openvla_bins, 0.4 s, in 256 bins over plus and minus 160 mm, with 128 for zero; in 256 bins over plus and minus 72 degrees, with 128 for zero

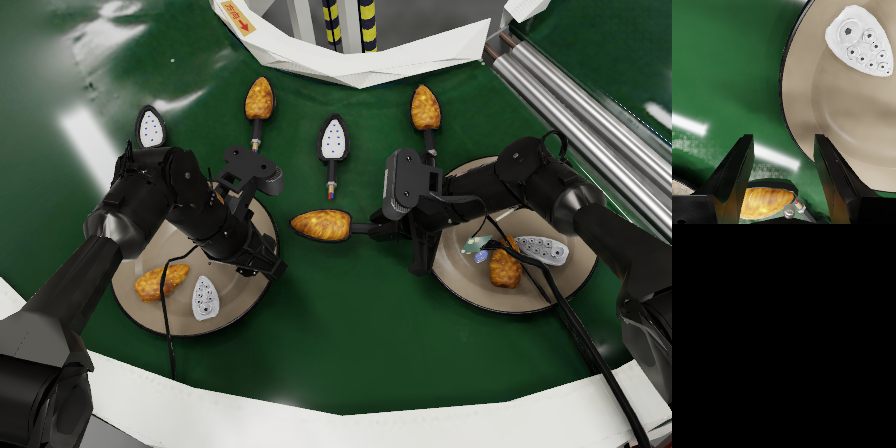R 52 4 898, -70 25 66, -11 88 -45, 14. L -99 50 873, 33 41 85, -77 -40 49, 47. Camera 856, -10 -46 -88

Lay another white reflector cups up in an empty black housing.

127 83 104 129 151 164 0 88 153 131 115 89 81 137
